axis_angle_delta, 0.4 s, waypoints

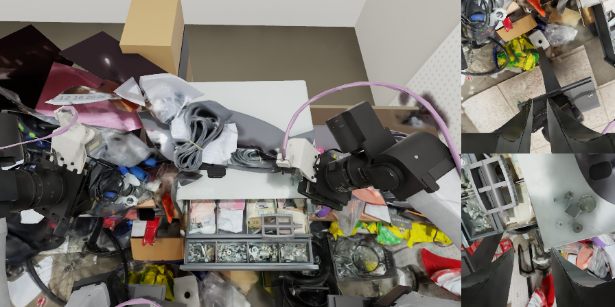R 222 -125 1368, 15 44 -89, 97 -22 5, 37. L 160 322 1422, 44 -20 -88, -38 -93 3, 14. Camera -8 46 1953, 47 2 -88, 5 -100 1

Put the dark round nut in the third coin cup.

right position: 0.9 0.0 -0.1; rotation: -0.56 -0.09 0.83 5.8; gripper: 3.5
left position: 0.0 0.0 0.0; gripper: 1.3
